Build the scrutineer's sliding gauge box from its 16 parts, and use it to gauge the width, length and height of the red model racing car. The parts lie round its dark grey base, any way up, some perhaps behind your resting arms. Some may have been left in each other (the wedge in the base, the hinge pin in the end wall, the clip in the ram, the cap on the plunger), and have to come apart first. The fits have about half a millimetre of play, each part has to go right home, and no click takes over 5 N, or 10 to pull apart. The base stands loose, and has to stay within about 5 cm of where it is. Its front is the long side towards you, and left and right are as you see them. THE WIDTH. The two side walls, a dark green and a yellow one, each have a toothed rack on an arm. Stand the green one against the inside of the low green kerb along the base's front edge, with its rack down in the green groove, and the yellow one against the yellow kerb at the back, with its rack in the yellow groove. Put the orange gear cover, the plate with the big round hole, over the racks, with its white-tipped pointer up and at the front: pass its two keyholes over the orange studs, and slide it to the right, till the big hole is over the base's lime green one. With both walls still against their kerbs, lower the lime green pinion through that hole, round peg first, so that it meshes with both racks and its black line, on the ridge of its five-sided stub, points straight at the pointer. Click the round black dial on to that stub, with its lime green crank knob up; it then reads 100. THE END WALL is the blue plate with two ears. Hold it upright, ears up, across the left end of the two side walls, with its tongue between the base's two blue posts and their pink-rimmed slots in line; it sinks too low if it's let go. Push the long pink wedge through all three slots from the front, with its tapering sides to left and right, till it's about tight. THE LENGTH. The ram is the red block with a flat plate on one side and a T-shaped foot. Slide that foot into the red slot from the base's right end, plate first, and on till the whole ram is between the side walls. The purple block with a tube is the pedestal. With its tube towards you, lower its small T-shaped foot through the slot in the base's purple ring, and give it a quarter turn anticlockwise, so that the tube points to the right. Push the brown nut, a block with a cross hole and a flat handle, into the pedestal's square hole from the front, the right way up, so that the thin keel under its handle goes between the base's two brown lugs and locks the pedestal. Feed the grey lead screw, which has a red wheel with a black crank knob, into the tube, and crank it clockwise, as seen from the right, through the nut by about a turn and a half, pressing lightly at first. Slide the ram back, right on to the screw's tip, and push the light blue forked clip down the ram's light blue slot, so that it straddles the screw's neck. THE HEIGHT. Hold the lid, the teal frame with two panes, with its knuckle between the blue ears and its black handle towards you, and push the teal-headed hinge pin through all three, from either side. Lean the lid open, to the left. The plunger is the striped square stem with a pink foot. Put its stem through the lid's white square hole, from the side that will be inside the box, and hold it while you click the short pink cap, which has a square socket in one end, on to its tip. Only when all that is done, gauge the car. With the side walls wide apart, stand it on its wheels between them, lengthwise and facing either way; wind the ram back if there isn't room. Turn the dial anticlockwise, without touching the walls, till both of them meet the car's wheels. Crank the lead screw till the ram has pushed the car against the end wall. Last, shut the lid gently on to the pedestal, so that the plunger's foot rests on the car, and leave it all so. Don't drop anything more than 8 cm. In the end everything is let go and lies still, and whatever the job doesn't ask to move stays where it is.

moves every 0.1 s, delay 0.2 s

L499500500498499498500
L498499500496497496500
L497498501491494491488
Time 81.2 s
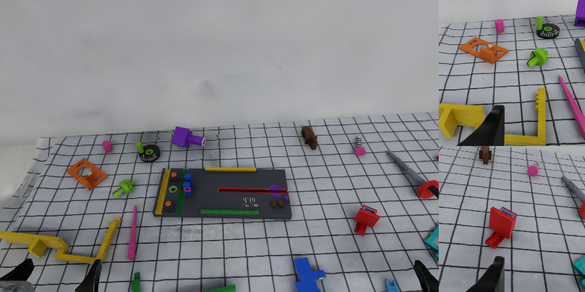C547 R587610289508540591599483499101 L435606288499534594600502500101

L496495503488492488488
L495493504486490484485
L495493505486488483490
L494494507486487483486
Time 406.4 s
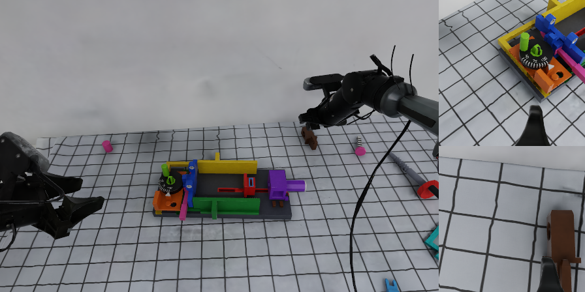C547 R561626386493587548599499516040 L442593312550562561579497439056

R500503502
R499507504
R499516509
R498523513
R498527516
R498529517501500500500
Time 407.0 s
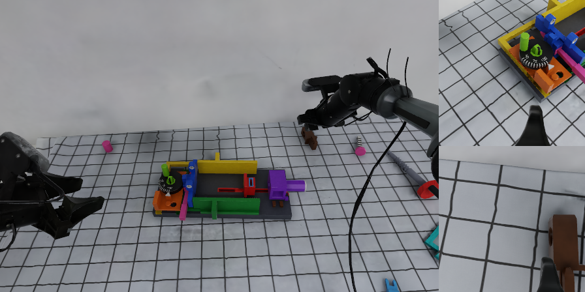C547 R560631389493587548599499516040 L442593312550562561579497439056

R498524515
R498519513
R499511508
R499506505
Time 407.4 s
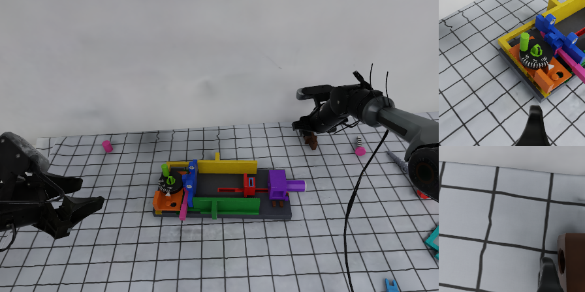C547 R560639393493587549599499516040 L442593312550562561579497439056

R500502502
hold
hold
hold
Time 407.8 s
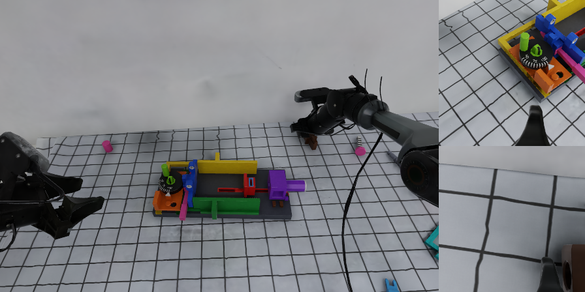C547 R559641395493587549599499516040 L442593312550562561579497439056

R500499501500500500460
R500499501500500500460
R500500500500500500475
R500500499499500500480
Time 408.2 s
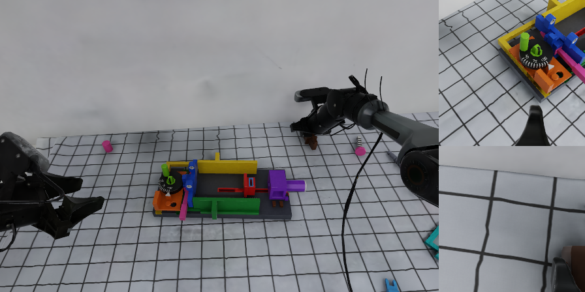C547 R559641395493587550599499516022 L442593312550562561579497439056

R500500499499500500479
R500500499499500500479
R500495498
R500490498
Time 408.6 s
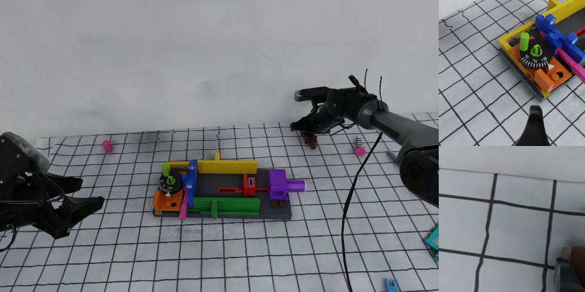C547 R559641395493586550599499516022 L442593312550562561579497439056

R501481498
R501472499
R500475500
R500482500
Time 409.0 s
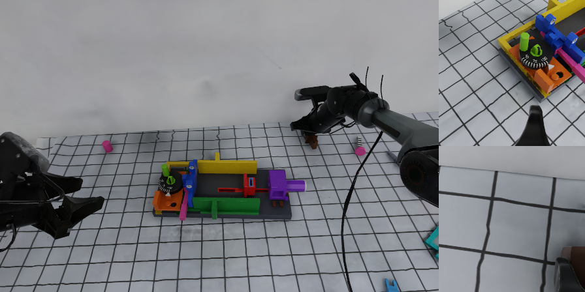C547 R560637395493587548599499516022 L442593312550562561579497439056

R500491500
R500495499
R500495499
R500495499
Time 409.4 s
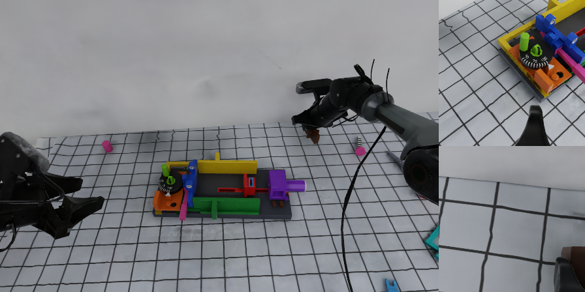C547 R560635395493587549599499516022 L442593312550562561579497439056

R500495500
R500497500
hold
hold
hold
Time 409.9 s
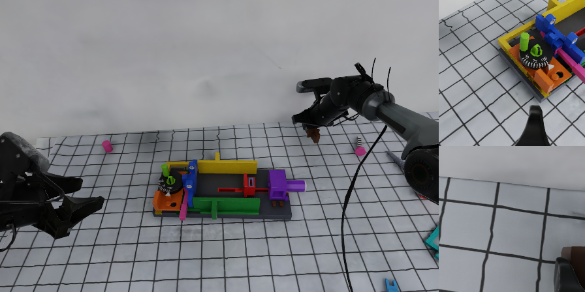C547 R559633395493587549599499516022 L442593312550562561579497439056

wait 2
R490499496500500503490 L501503501499498499500
R481497492499499506490 L503505502497496498500
R468495486497499509490 L504508503494492496500
R460494483496498512490 L505510504493489495500
R454494480496498513490 L505512505492488494500
R464498483496498510490 L503509503494491496500
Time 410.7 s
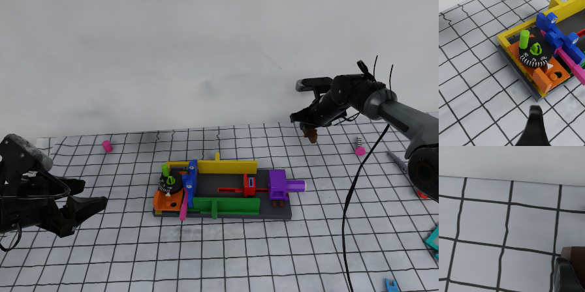C547 R554631392486587547599508515022 L443595312549563561582490444056

R466497482496498510490 L503508503495491497500
R464496481495498511490 L504509503494490496500
R460494478495498512490 L505511503493488496500
R467495482496498509490 L503509503495490497500
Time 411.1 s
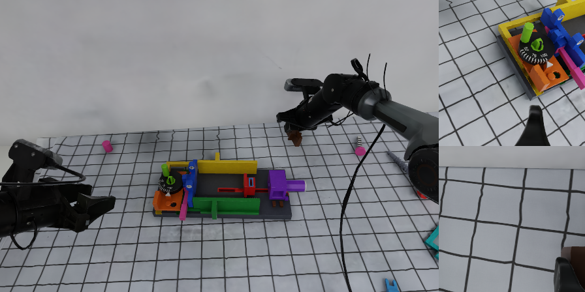C547 R541629386473586543596523515022 L445598313546565561587479456056

R465494479495498509490 L503508503496490497495
R464493477494498511490 L504508503496490497495
R461492474493498512490 L505509503495488496500
R468494478494498510490 L503506503496490497500
